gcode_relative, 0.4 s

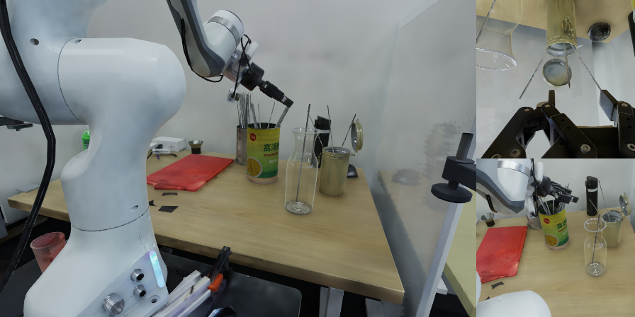R 576 -107 311, 39 -73 -57, 88 47 0, 60. Camera -218 -335 386, 85 43 -31, 45 -89 0

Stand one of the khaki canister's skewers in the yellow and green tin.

G91 G1 X10.5 Y-27.7 Z-22.3 A-0.7 B-0.5 C-1.4 S60.0
